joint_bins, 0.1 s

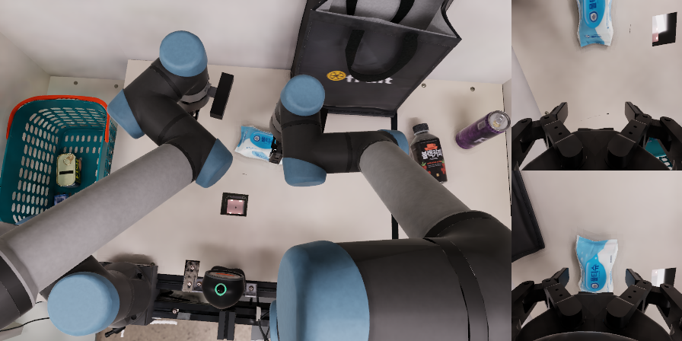R joints -173 -77 132 -146 -84 106, 403 -73 101, 1 11 -99, -99 16 1, 85. L joints -219 -86 121 -123 -86 62, 439 127 161, 3 8 -100, -98 18 -1, 85. Camera 112 -39 1019, 22 2 -98, 7 -100 0

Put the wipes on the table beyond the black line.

128 128 128 128 128 128 255 128 128 128 128 128 128 255
